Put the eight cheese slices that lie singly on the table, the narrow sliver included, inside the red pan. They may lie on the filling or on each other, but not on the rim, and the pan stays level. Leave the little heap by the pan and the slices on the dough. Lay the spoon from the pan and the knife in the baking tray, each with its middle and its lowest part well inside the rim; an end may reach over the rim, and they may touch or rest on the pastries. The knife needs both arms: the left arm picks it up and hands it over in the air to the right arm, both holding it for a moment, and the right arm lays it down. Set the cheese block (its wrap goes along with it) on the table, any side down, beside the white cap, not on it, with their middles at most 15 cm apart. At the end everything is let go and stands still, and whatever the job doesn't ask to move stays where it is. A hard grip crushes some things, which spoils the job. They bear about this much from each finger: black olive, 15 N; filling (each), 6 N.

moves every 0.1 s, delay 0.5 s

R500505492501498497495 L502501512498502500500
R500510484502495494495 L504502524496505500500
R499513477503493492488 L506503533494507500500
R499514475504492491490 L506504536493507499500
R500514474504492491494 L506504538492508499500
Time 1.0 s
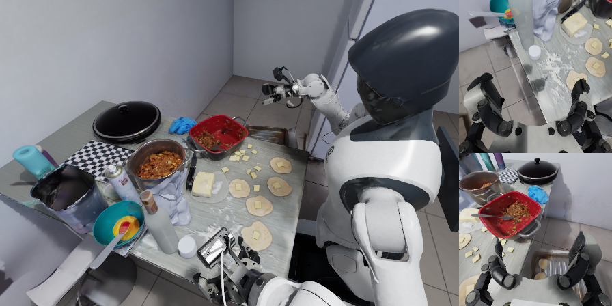C545 R537640484404527506506501600121e653676471 L493636294443560556570499571120e585649242

R500508484502495495500 L504503523495505500500
R500509484502495495490 L504504522495504500500
R500513479503494492490e504480514 L505504530494506499500
R499515474504492491494e504474517 L507505538493508499500
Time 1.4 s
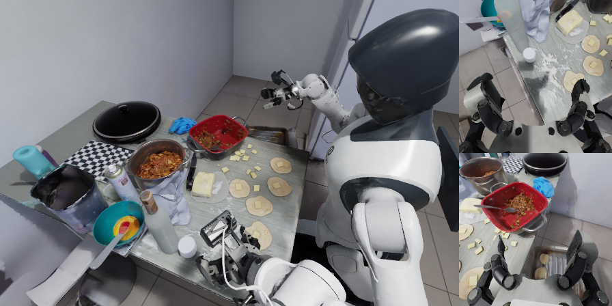C545 R537644478406535500499498600111e654674473 L494636304446563557574503567120e583646241

R500509484503495494500 L505504525495505499500
R500510483503495494490 L505505524495505499500
R500513478503493492490 L505505531494506499500
R500515474504492491494 L507506537493508499500
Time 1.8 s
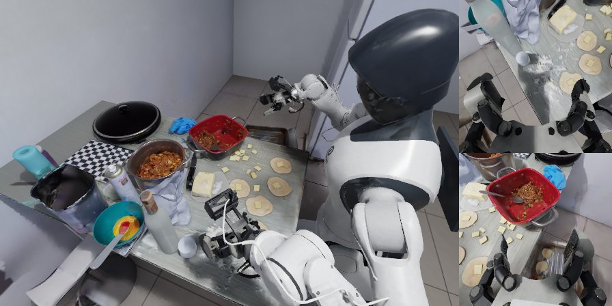C545 R537649470411544494491495599102e654670477 L495637315451567555579508561120e578639240

R500509484503495494500e499475512 L505505524495506500500
R500509483503495494490e497474512 L503507523495505500500
R500513480504494492490 L501508530493506499500
R500514476503492491494 L502510536492508499500
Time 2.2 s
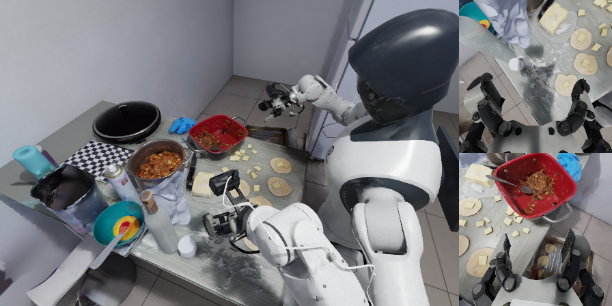C545 R537654462417554488481493598093e654662482 L497637327455571554584512553120e571629240

R499507484502495495500 L500508523495505499500
R498507483502495495490e483496504 L499511521495505499500
R499512479503493493490e477496504 L496513528493506499500
R499514475503492491494 L497516533492507499500
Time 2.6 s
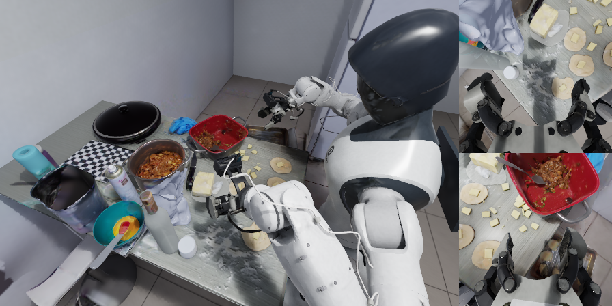C545 R538659454424563484472491596084e651654487 L498639339460575552588516545120e564618243

R498507483502495495500 L497511521495505499500
R498507482502495495491e481495502 L495513520495505499495
R499512479503493492491e476493502 L492517526494506499495
R499514475503492491494 L492521530492507499500
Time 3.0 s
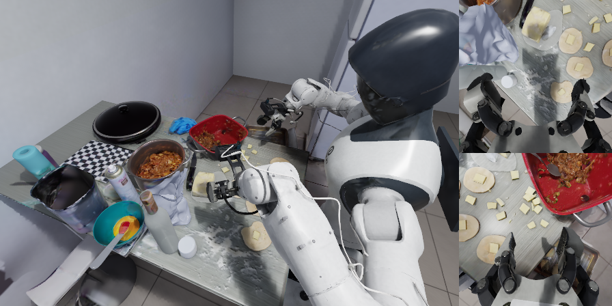C545 R538664446433571480463491593075e644653488 L498642350465580549592519535120e556605250

R499508483502495495500 L494515519494504499500
R499508483502495495490 L493515518495504499500
R499512480503493492490e475491499 L489519523494506499500e481497531
R499514474503492491494e471485499 L487522527493507500500
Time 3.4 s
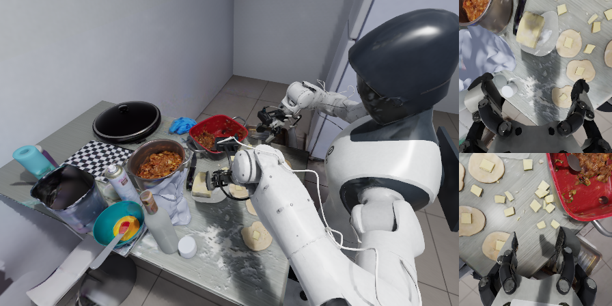C545 R538669438442579477454492589067e634653488 L496646361469584546594521526118e548596260

R499508485503495495500 L492515518496505500500
R498510487502495495493 L492516518496505499493
R497516486503494493493 L487520522494506499493
R497519482503493491500e475485496 L486523526493507500495
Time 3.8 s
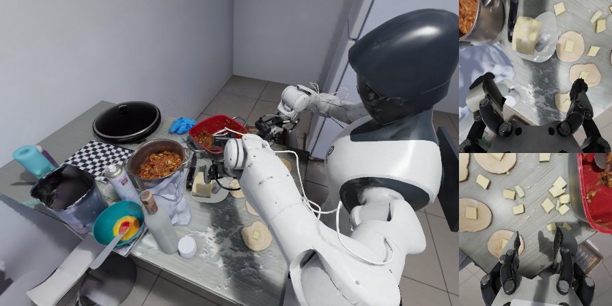C545 R538674430453585476446494584058e624653487 L493653370473588540596522517116e540591272

R498512489502495494500e484484499 L490516517496504500500
R497509496502496496500 L488517511496504499500
R497509497502497497500 L483520508494505499500
R498509496502497497500 L483521507494505500500
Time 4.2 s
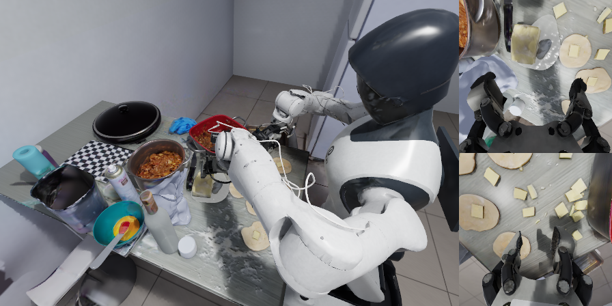C545 R538679423463590475439497579051e616650486 L488660378477591536597522507112e534590284

R498507497501498497500e494484501 L486518505495504500500
R498506498e496480503 L490513504497503500500
R498502503 L492511501498502500500
R500500502 L493510499498502499500
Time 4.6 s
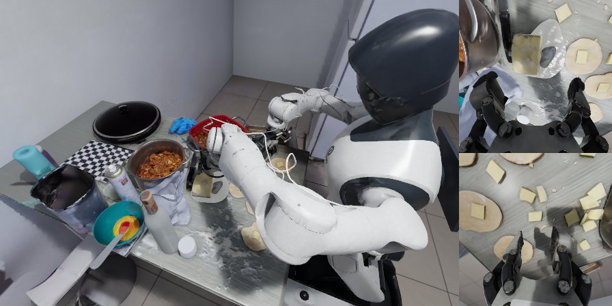C545 R537684419473593476433500574048e609645485 L483667385480593531598522497109e530592296

L493509499
Re500481503 L494507499498501500500
Re500477504 L496506498
R499499504 L496505499498501500500
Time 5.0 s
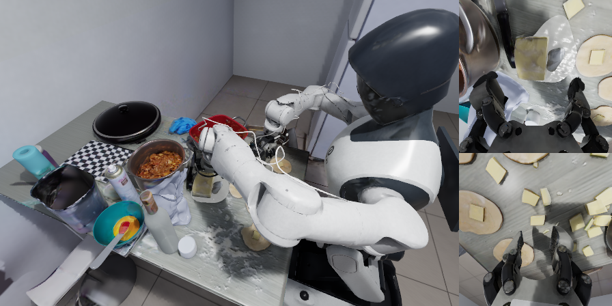C545 R537687418477594476431501572048e607641485 L478672387481595526597522490109e527595304

L496506499
L496506499499501500500
Re500479502 L497505498
Re500480502 L499503499
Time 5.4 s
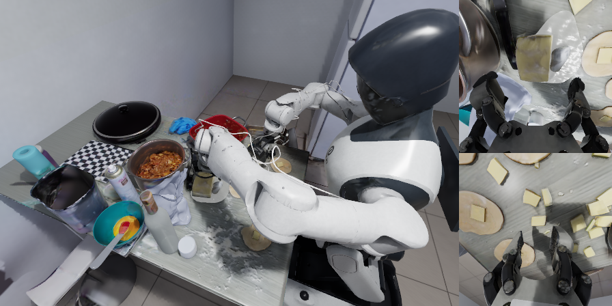C545 R537687417477594476431502573048e607639485 L476675387482595525597521488109e527596306

R499500504 L500502500
L500502500
L500502500
L500502499
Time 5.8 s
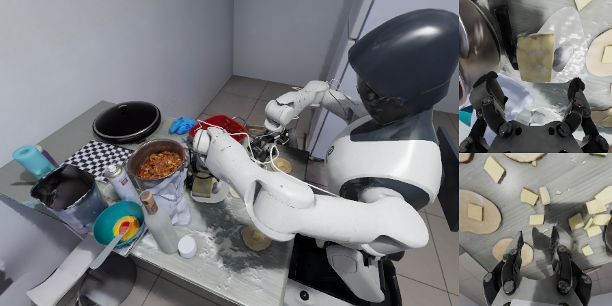C545 R537687417477594476431502572048e607636486 L474676387483596524597521486109e526597307

hold
hold
hold
hold
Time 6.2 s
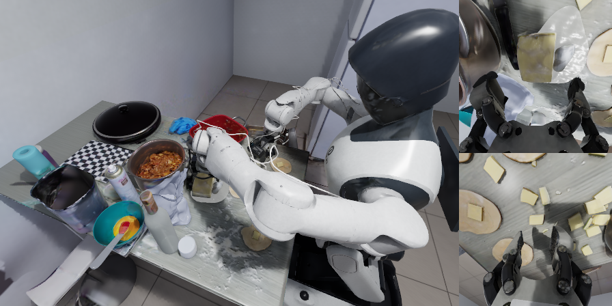C545 R537687418477594477431501573048e607633486 L474676387483596524597521486109e526598308

hold
R499507498501499500500 L499511503499499500500
R497515497 L498522506499498500500
R497520495 L498529507
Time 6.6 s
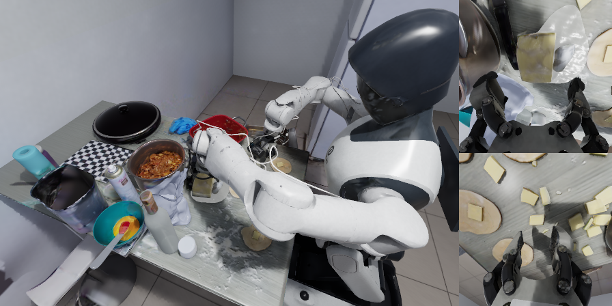C545 R537687418477594476431501573048e607632486 L474677387483596523597521486109e526598308

R497521495 L496528506
R498516495e494496497 L496527506
R499510496e495493498 L496525506
R499504499501499500460 L498515503500500499460
R499502499500499500460 L499505500500500499460
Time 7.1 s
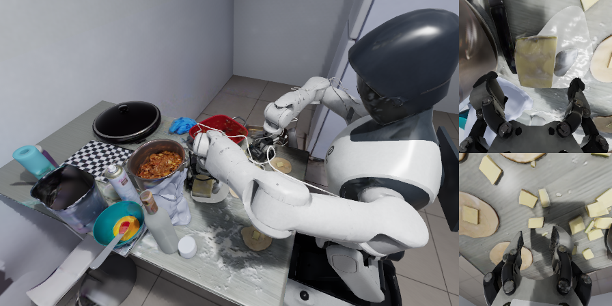C545 R535690417476594477431500572048e606632486 L473682388482596523597521487109e525600310

R500501499500499500464 L498499500500500500460
R500500499500500500470 L501501500500500500460
R502494501500500500470 L501491500500500500460
R503488502500499500470e503487502 L501481501500500500460
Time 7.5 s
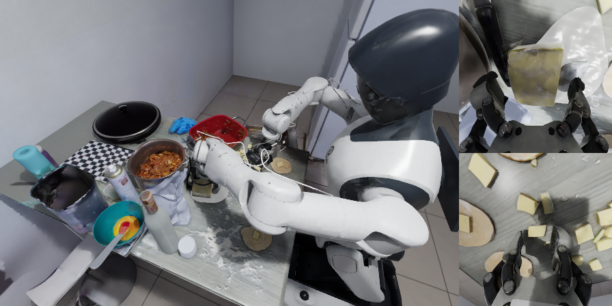C545 R535696416477594477431501572042e605632485 L472692390483596522597521487103e524606314

R504479504e506483503 L500473501
R506474506 L498468503
R504480505 L498479503
R501489502 L498489503
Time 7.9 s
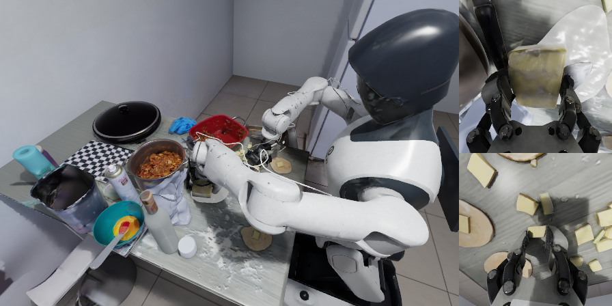C545 R535696416477595477431501572031e605632485 L471692390483596522597520487082e524606315

R502494500 L499495502
R502494500e501489500 L499496502
R502494500e502488500 L499496502
R501495502 L499495502
